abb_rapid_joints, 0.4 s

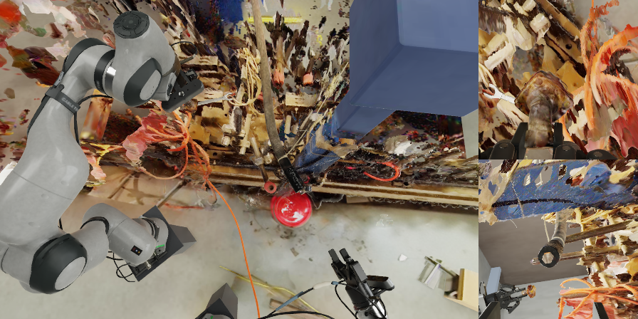R joints -7 25 -27 -121 81 70 -47, 529 -242 1153, 21 98 0, -17 4 -99, 76. L joints 19 -23 5 -115 2 101 118, 428 451 1349, 14 5 -99, -99 9 -14, 25. Camera 297 -1 2101, 18 22 -96, 78 -62 0
T_ROB_R: MoveAbsJ [-6.5,24.6,-26.8,-120.5,80.8,70.0,-46.8], vmax, fine, tool0;
T_ROB_R: g_MoveTo 75.7;
T_ROB_L: MoveAbsJ [19.0,-22.5,5.3,-114.6,1.6,101.1,118.0], vmax, fine, tool0;
T_ROB_L: g_MoveTo 24.7;

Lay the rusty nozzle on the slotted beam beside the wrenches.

T_ROB_R: g_MoveTo 75.4;
T_ROB_L: MoveAbsJ [20.7,-10.2,6.2,-104.4,8.0,101.9,118.0], vmax, fine, tool0;
T_ROB_L: g_MoveTo 0.5;
